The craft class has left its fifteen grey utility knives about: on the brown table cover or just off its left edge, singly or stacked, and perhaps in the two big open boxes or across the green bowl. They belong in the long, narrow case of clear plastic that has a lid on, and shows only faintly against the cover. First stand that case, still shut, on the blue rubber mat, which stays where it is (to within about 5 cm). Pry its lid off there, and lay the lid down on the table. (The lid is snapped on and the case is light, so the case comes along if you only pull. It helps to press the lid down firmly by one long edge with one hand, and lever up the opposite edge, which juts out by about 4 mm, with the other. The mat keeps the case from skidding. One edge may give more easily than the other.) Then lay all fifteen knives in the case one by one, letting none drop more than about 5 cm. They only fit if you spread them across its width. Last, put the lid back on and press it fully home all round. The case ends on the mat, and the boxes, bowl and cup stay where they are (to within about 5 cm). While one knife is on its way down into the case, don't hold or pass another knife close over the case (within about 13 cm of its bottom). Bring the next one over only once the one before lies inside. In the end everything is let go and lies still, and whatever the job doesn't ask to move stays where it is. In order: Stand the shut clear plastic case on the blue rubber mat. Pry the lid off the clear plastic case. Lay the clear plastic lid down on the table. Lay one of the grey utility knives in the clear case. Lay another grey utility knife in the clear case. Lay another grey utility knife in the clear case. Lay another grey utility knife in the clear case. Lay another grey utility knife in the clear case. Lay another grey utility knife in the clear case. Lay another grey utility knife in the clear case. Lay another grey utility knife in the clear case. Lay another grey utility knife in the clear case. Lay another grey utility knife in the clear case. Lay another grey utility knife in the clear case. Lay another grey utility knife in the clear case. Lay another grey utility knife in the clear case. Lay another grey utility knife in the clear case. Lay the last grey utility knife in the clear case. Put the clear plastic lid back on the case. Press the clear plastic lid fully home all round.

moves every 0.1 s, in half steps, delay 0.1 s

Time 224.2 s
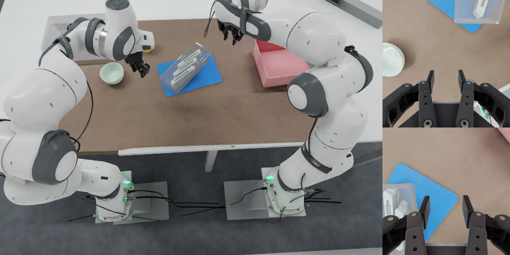C568 R538708440504600499576496435045e586629332 L436708395496600500578503438045e403619283

R502482498502494508500 L505486474500502490500
R500480498502494508500 L505486474500502490500
R500480498502494508500 L505486474500502492500
R502482498504496506500 L501486478502502494500
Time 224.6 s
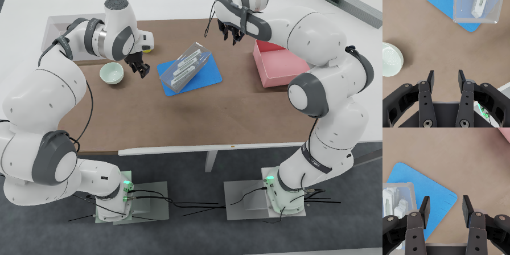C568 R538708439503600498577497436045e586629332 L437707394497600499578501438045e403619282

R502488498 L501488482
R502494498 L500494490
hold
L500504502
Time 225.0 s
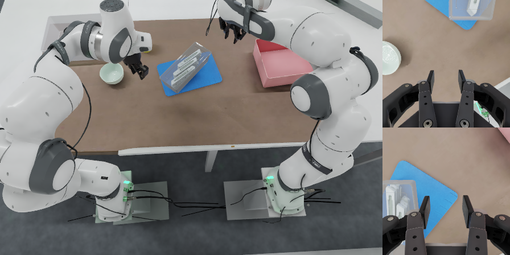C568 R538705439501600500578500437045e587628330 L437705391499600500578501437045e402619278

R498504502 L502504506
R498504504 L502504508
R498502504 L504502508
R498500504 L504502508
